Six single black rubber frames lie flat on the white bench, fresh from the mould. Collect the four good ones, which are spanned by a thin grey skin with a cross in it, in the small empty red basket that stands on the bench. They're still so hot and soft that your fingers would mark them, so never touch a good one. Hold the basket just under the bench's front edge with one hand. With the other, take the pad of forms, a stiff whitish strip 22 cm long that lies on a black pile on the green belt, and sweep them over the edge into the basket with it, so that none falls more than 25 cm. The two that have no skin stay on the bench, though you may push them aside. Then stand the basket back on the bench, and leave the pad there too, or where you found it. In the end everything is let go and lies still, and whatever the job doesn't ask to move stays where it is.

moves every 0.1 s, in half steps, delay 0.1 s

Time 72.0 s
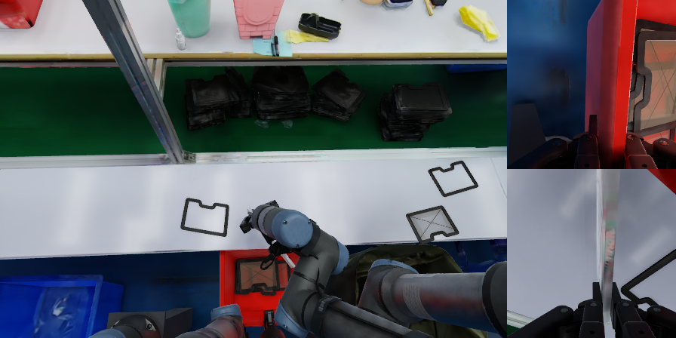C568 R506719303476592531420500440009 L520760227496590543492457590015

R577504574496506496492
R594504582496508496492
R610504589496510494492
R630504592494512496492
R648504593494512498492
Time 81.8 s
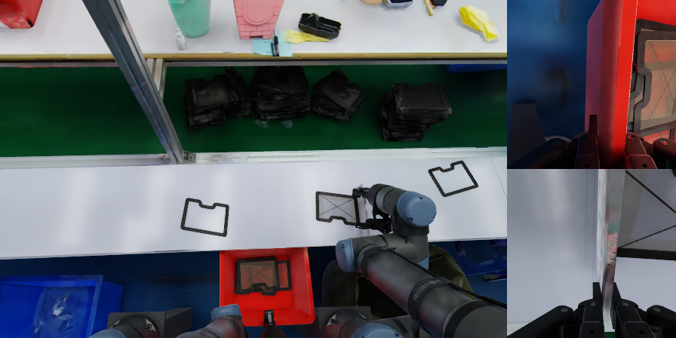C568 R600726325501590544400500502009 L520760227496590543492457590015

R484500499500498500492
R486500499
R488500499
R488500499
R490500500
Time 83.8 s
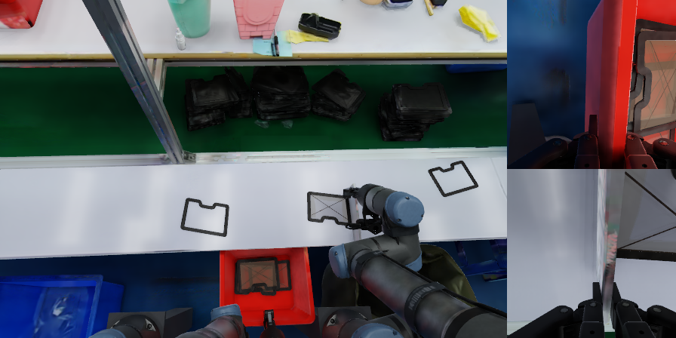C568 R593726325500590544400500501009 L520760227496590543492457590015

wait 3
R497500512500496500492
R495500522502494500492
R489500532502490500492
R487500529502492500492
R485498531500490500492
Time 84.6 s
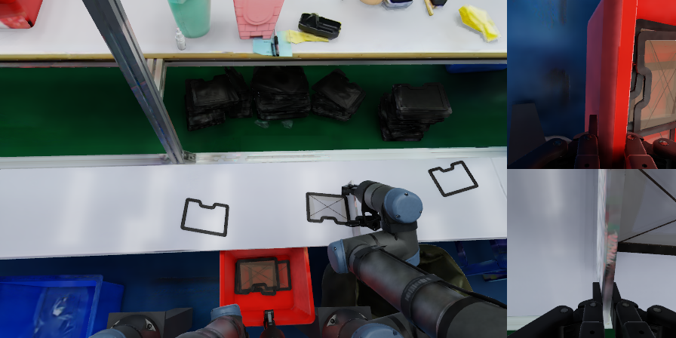C568 R591726329498589545400500497009 L520760227496590543492457590015

R485500529500492500492
R487500527500492500492
R481502521500492500492
R475498519500492500492
R469500515500492500492
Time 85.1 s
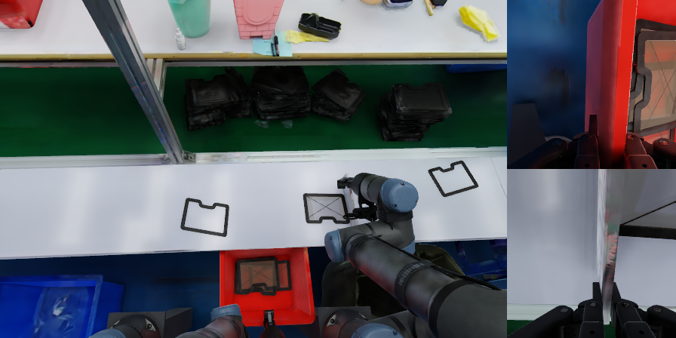C568 R587726335495589545400500490009 L520760227496590543492457590015

R469500515500494500492
R475500511
R474500507500496500492
R472500501500494500492
R466500500500494500492
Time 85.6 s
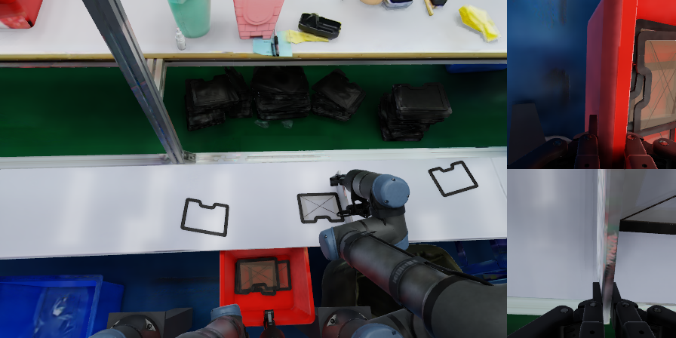C568 R581726337493589545401500486009 L520760227496590543492457590015

R468500499500494500492
R468500499
R468500499500494500492
R466500498500494500492
R472500499500494500492
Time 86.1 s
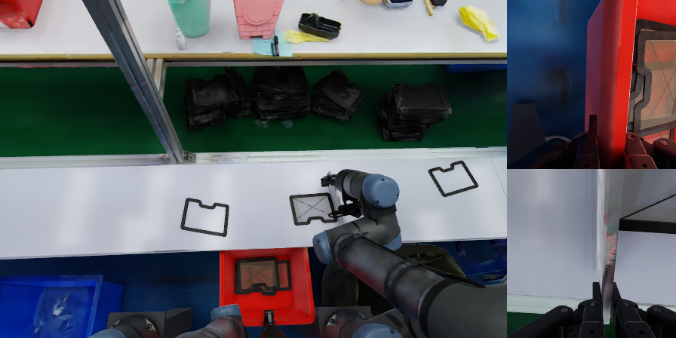C568 R573726337491589544402500481009 L520760227496590543492457590015

R472500497500494500492
R472500495500492500492
R468500495500490500492
R468500495500490500492
R466500494500490500492
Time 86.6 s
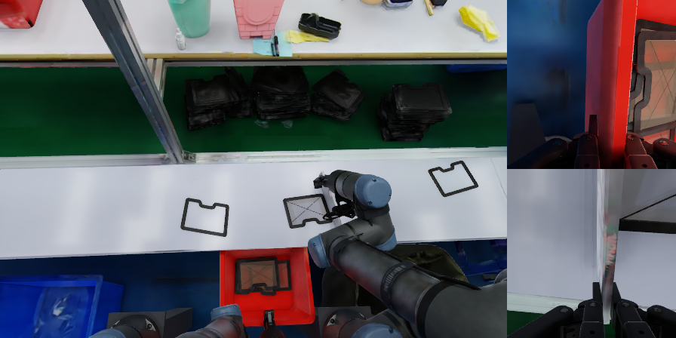C568 R567726336489589544403500475009 L520760227496590543492457590015

R466500494500490500492
R466498494500490500492
R474498495500492500492
R476500491500490500492
R475502487500486500492
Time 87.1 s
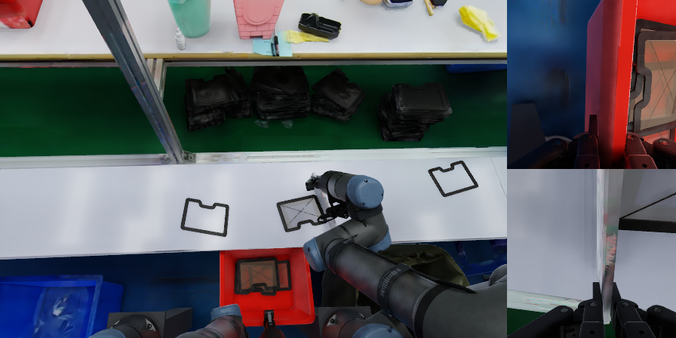C568 R560726335486589543405500469009 L520760227496590543492457590015

R469500487502482500492
R469498487502482500492
R476500489500484500492
R477500487500486500492
R475500485500486500492
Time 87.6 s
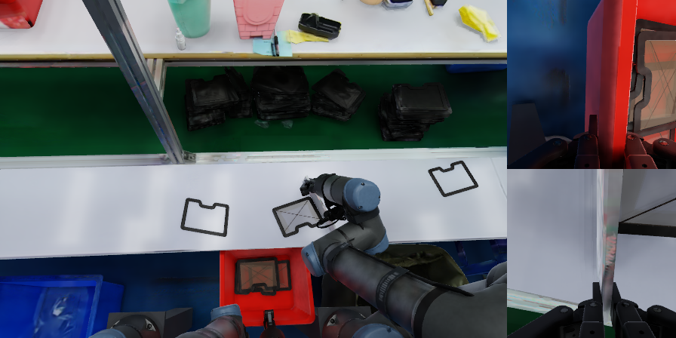C568 R554726332481589541410500457009 L520760227496590543492457590015

R471498483500484500492
R471500483500484502492
R471500483500484500492
R475500485500486500492
R475500485500490500492
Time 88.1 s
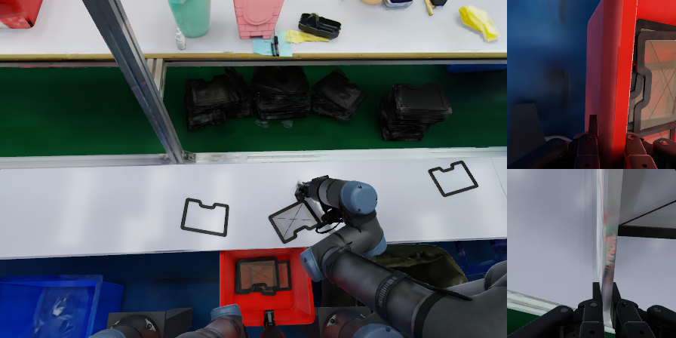C568 R547726328475589539416500446009 L520760227496590543492457590015

R475502483500494500492
R471500483500494500492
R473500483500494500492
R473500483500494500492
R473500481500494500492
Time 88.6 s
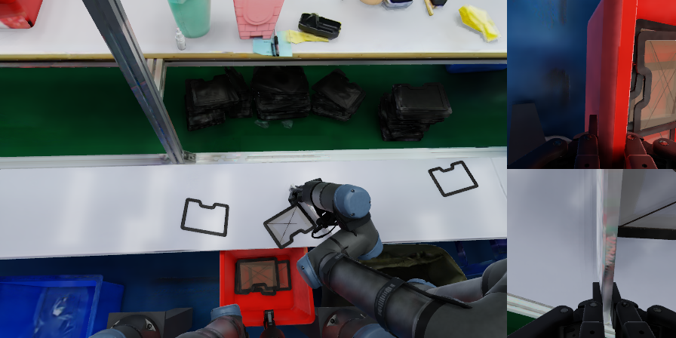C568 R542726324473589537419500442009 L520760227496590543492457590015

R473498483500494500492
R479500485
R477500485500496500492
R477500485
R473498483500496500492
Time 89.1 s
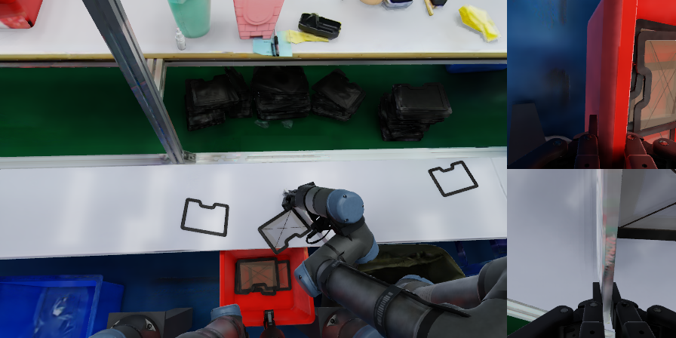C568 R536726321472589536421500439009 L520760227496590543492457590015

R473500483
R473500481500496500492
R473502481
R473500481502496502492
R479500485
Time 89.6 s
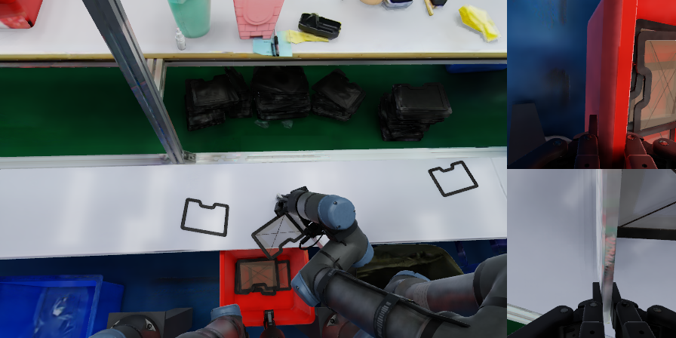C568 R529726316471589535423500437009 L520760227496590543492457590015

R479500485
R477500485
R473500481
R475500481
R475500481
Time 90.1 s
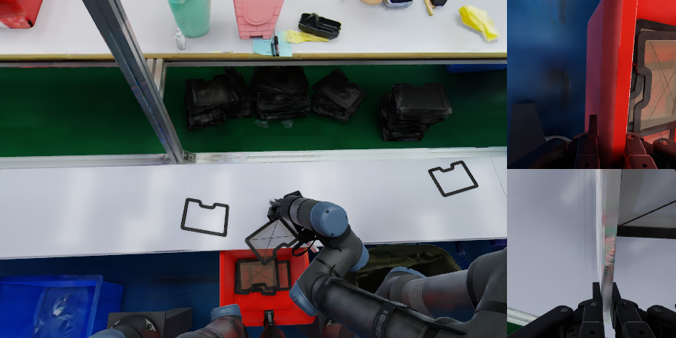C568 R524726313470588536423500436009 L520760227496590543492457590015

R473500483
R473500483
R479500485
R479500483
R477500483
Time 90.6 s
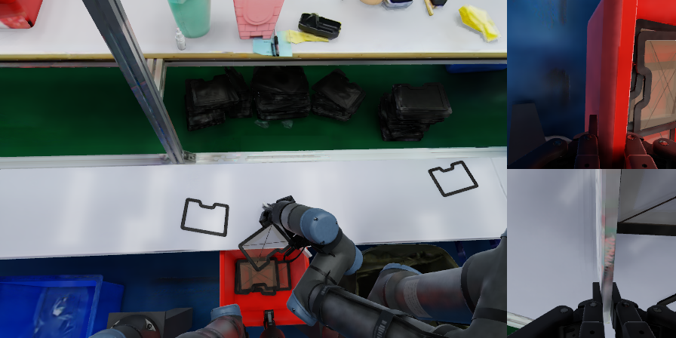C568 R518726308470588536423500436009 L520760227496590543492457590015

R473502481
R475502483
R475502481
R475500481
R475500481
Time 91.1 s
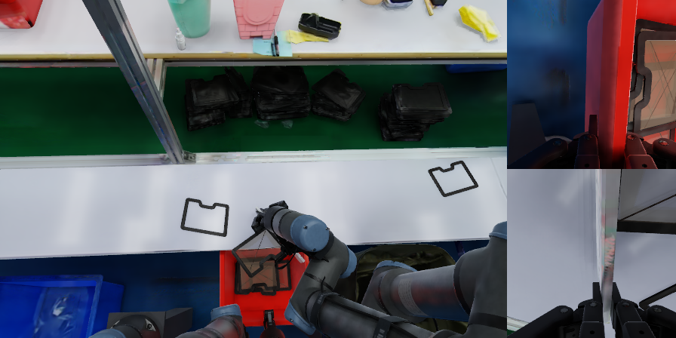C568 R512726304470588536423500436009 L520760227496590543492457590015

R479500485
R479500485
R477500483
R473500481
R477500485
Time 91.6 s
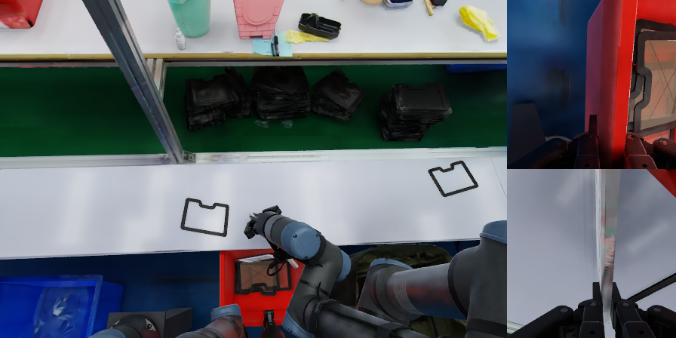C568 R507726300470588536423500436009 L520760227496590543492457590015

R486470493
R496440500
R509400516
R523388529
R519422527
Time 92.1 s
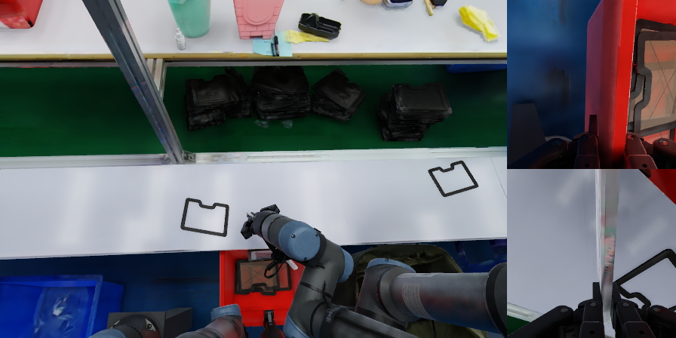C568 R506714300470589536423500436009 L520760227496590543492457590015

R508468510
hold
hold
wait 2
R507502512502500498492
R526504545510504496492
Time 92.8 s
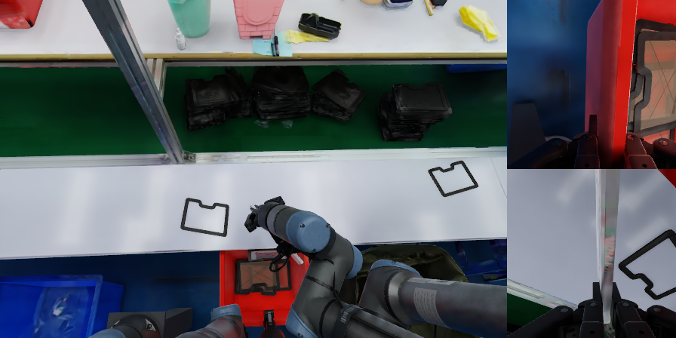C568 R507707302470588536423500436009 L520760227496590543492457590015

R556506593518510491492
R594510636527518485492
R639516665531524477492
R688522677533530471492
R736526673534534462492
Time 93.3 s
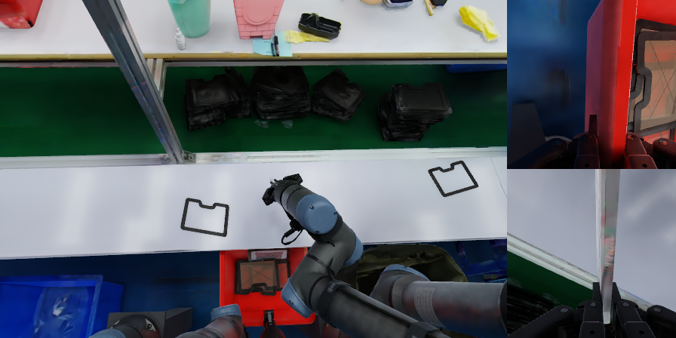C568 R527710328485583554417519447009 L520760227496590543492457590015

R779530651530538455492
R688520587517524469492
R705522559514526467492
R742524539512532461492
R717524528508530466492
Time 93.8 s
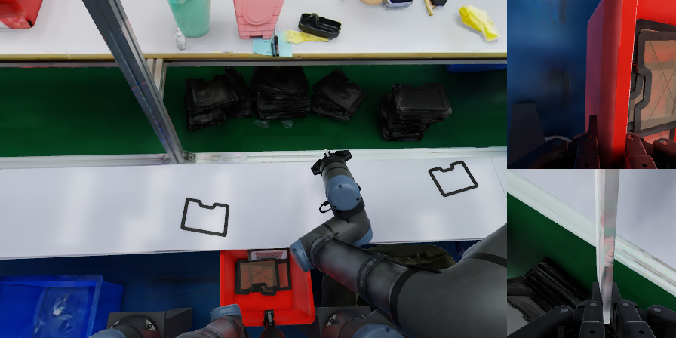C568 R571714353517572567417547470009 L520760227496590543492457590015

R706524497503530468492
R721524474500532464492
R783532445496542454492
R729528430494534464492
R669522432493526474492
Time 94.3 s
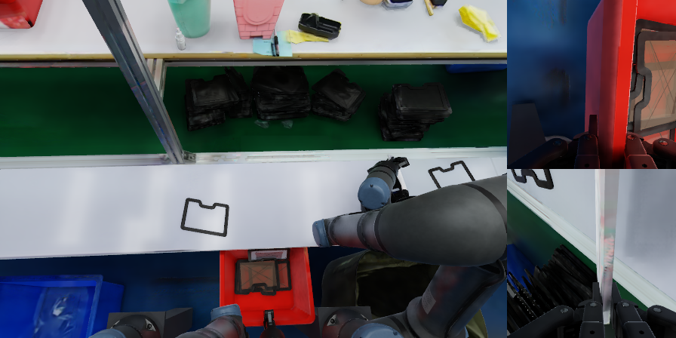C568 R634722350560557557434575495009 L520760227496590543492457590015

R602514453495516484492
R545506478498508492492
R510502494
hold
hold
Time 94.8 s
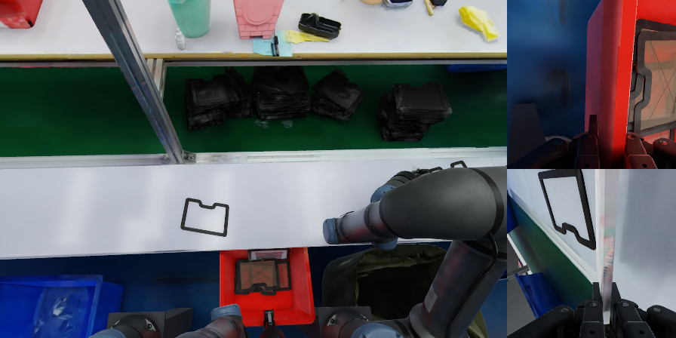C568 R652724342571551549441581500009 L520760227496590543492457590015

hold
R500508500 L492500490
R500516500 L487500479
R500518500 L485500479
R500516502 L485500481
R500514502 L483500479
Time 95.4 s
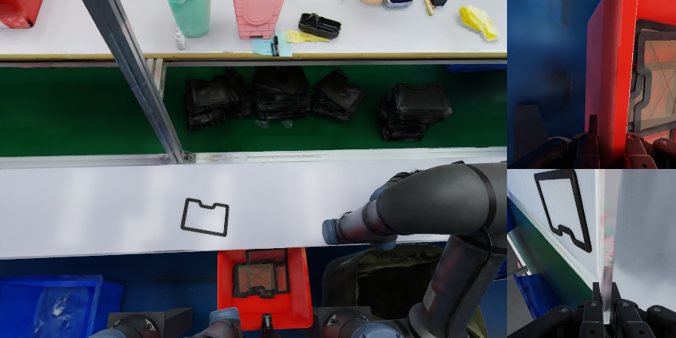C568 R652726342571551549441581500009 L518760224496590543492457590015

R500512502 L487498479
R500508500 L487498479
R500508500 L483500479
R500506500 L483500481
L485500481
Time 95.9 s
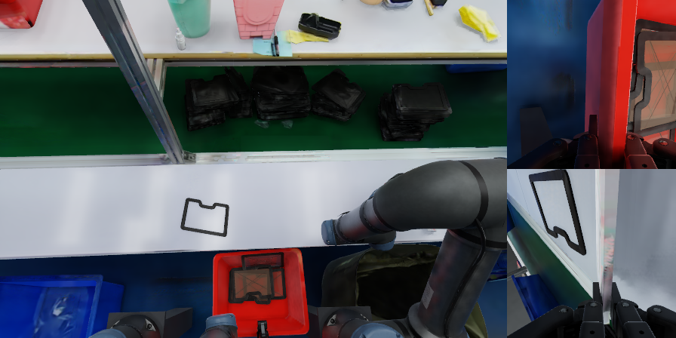C568 R652729342571551549441581500009 L515760220496590543492457590015

L485498479
L485500479
R500500502500500500514 L485500479
R500500500500500500513 L483500477
R500500500500500500513 L483500481
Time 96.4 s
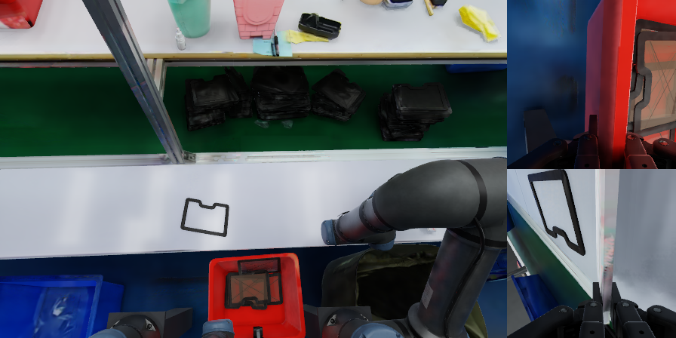C568 R652729342571551549441581500012 L511760215496590543492457590015

R500500500498500500506 L485500481
L483500479
L485498479
R464474500 L485460485
R428448499 L487422487
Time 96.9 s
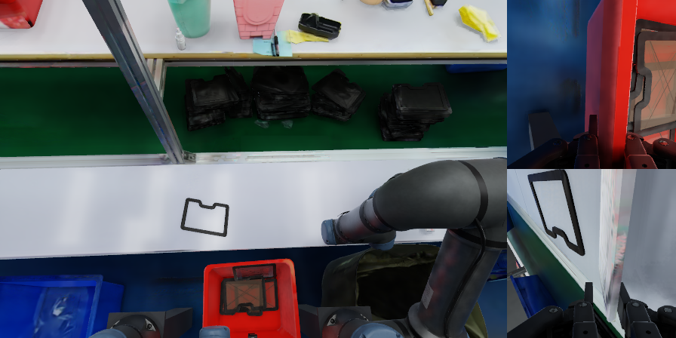C568 R652729342571552548441581499022 L507760210496590543492457590015

R424428499 L488390489
R448428498 L490388496
R476428499 L494386500
R486428499 L496384500
R498430500 L498386508
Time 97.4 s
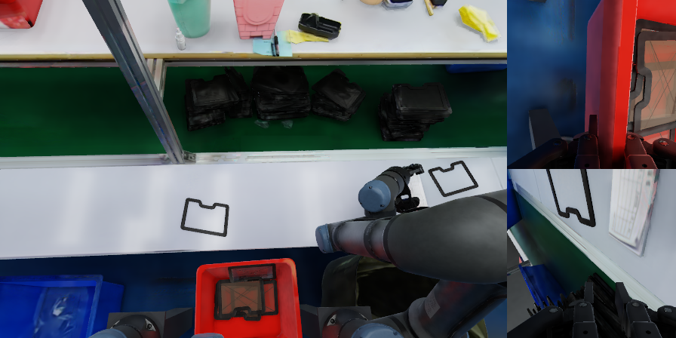C568 R640713342571551549441581499022 L505736209496590543492457590015

R502430500 L499384516
R506430500 L504390538
R510428500 L506392554
R514428499 L506404578
R516428501 L506408590
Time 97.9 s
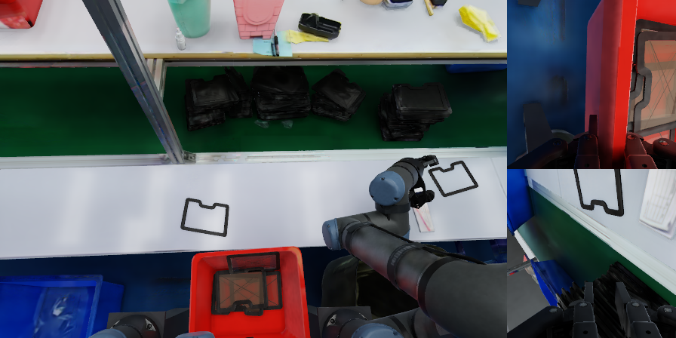C568 R641697342571551549442581499022 L505711216496590543492457590015

R512456499 L505444562
R506482500 L503476524
hold
hold
hold
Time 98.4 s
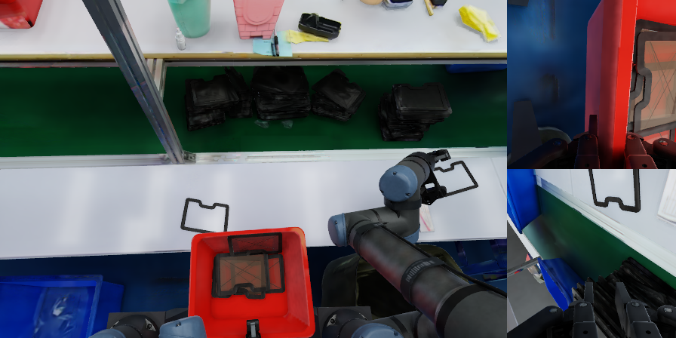C568 R642690342571551549441581499022 L506702226496590543492457590015

L511502513
L538506548498498500490
L571514601
L593526654
L591538694498500500490
L574548718
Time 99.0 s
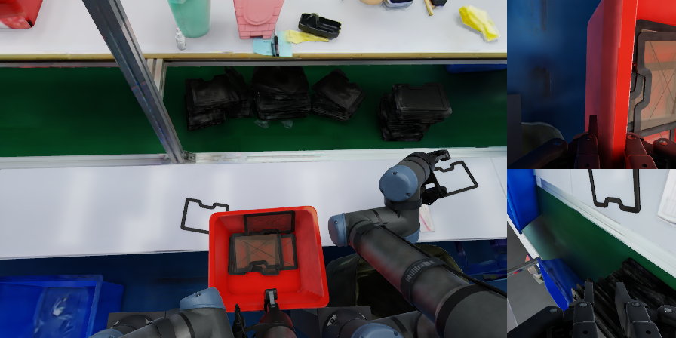C568 R643690342571551549441581499022 L518705246496591542492458590015

L548552716500500500490
L524550685
L506534624502502500490
L499516556
L499502514
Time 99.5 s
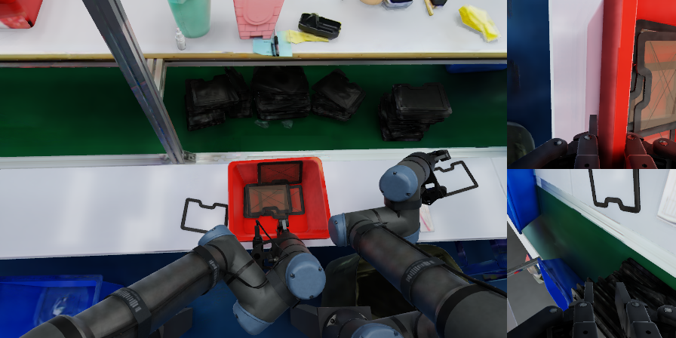C568 R643690342571551549441581499022 L527715286496591542492458590015

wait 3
L500502502
L500504502
L500508502
L500508500
L500508498
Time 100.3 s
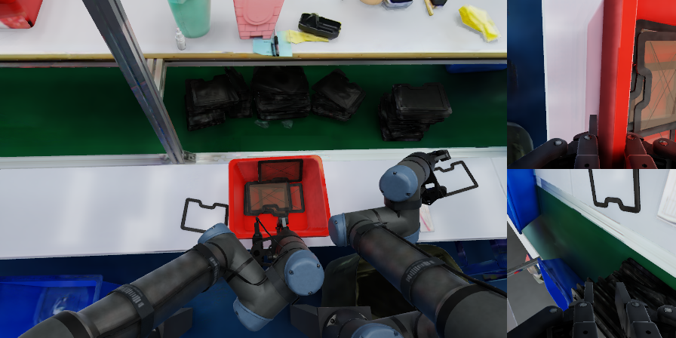C568 R643690342571551549441581499022 L527716287496590542492457590015

L500508500
L500508500
L498508500
L498508498
L498508498
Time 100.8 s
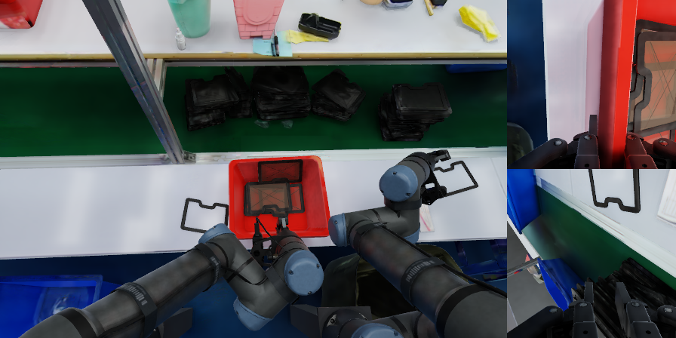C568 R643690342571551549441581499022 L527717287496590542492457590015

L500508500
L500506500
L500508500
L500506500
L498506498
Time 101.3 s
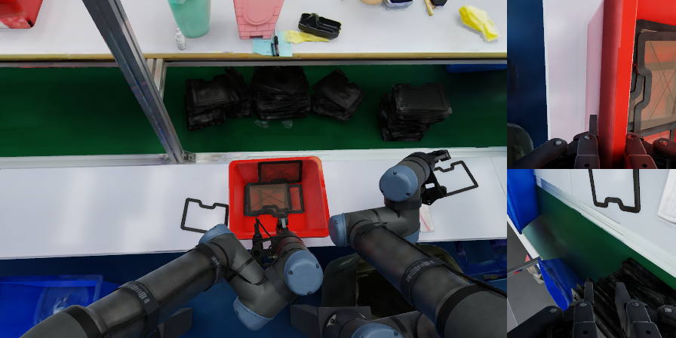C568 R643690342571551549441581499022 L527718287496590542492457590015

hold
hold
hold
hold
L500500500500500500529
L500500500500500500529
